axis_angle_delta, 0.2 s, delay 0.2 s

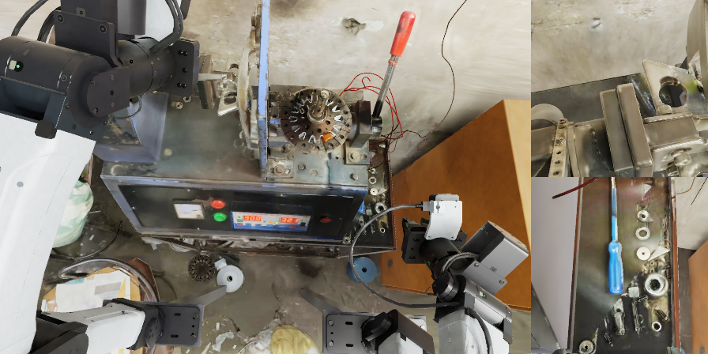R 221 -303 55, 63 1 -78, 5 -100 2, 35. L 409 135 308, 66 -14 -74, -19 -98 2, 0. Camera 117 -1 710, 28 1 -96, 5 -100 0

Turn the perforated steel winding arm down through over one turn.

right position: 0.6 0.2 0.4; rotation: 0.76 -0.32 0.56 1.8; gripper: 3.5
left position: -5.3 0.3 -5.3; rotation: -0.12 -0.98 0.15 5.4
